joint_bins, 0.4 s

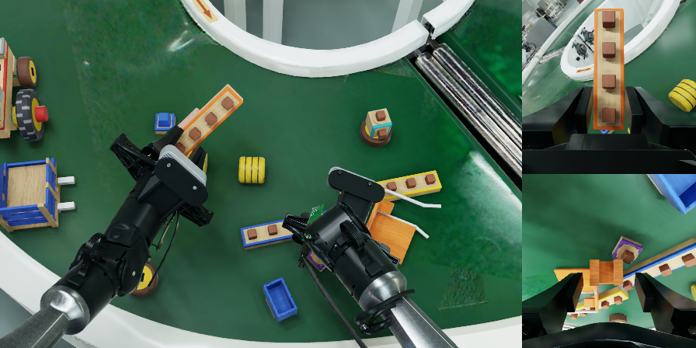R joints 43 121 -100 -14 66 61, 372 -27 51, 30 -8 -95, 23 97 -1, 64. L joints -15 88 -43 -15 -20 49, 440 213 163, 94 -15 -31, -30 -76 -57, 30. Camera 10 22 1019, 42 9 -90, 20 -98 0

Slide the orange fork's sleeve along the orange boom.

129 128 128 127 129 129 19 128 128 128 128 128 128 0
